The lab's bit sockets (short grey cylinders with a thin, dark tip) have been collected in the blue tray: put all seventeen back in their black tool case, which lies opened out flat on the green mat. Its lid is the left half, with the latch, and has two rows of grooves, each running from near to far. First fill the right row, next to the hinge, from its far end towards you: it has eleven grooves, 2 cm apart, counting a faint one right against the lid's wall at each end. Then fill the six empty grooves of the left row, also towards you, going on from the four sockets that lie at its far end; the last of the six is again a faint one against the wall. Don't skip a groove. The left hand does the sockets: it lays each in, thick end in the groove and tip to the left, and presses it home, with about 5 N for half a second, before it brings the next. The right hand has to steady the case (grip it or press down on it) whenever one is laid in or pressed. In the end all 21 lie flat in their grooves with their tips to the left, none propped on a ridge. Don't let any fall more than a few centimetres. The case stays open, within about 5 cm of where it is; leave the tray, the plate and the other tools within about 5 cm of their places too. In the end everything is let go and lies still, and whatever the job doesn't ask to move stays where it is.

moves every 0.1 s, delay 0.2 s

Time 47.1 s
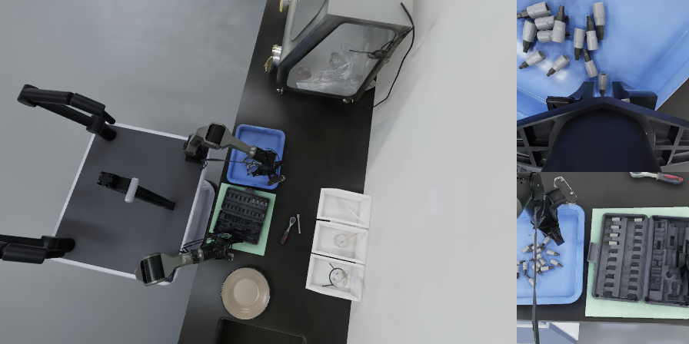C575 R469829262510594533599495485000 L516831339501600500592499540021

R497511500 L499505500501500502486
R497511500 L498505500500500502494
R497511499 L498505500
R497511500 L498505500
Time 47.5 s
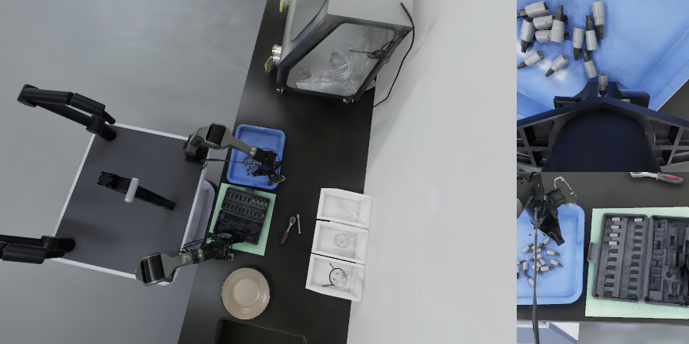C575 R469829262510594533599495485000 L517832339501600500592499540011

R497511500 L498505501
R497511500 L497504501
R497511499 L497504501
R497511500 L498504501
R497511500 L498504501
R497511500 L498494501
R497511500 L498484501
R497511499 L498477499500498499500
R497511499 L498470497499496496500
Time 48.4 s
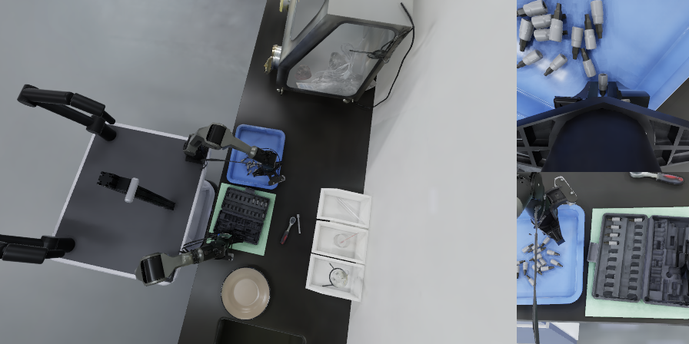C575 R469829262510594533599495485000 L517832339501600500592499540011

R497511500 L498461491497488492500
R497511500 L498454485496481490500
R497511500 L495464476495471493500
R497511500 L493477469495464497500
